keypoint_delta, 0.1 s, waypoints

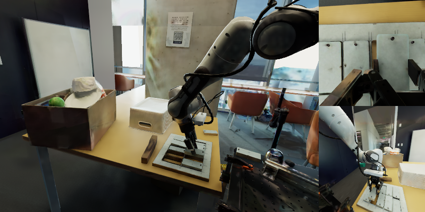R 210 475 704, 37 91 -16, -37 -1 -93, 49. Camera 559, 2 32 95, 100 -5 0

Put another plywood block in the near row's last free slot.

R500527504494496465525498538
